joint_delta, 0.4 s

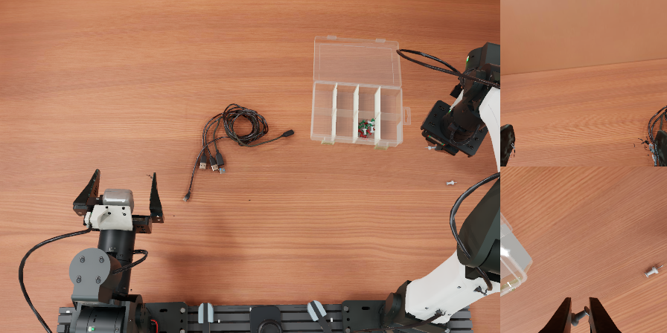R joints -16 106 79 -61 0 18, 332 -347 87, 2 -1 -100, -58 -82 0, 13. L joints -3 0 0 -5 0 7, 244 240 173, 100 -3 -9, -4 -99 -13, 93. Camera 43 19 881, 30 1 -96, -1 -100 -1

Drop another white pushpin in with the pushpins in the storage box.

R618521504495495720495
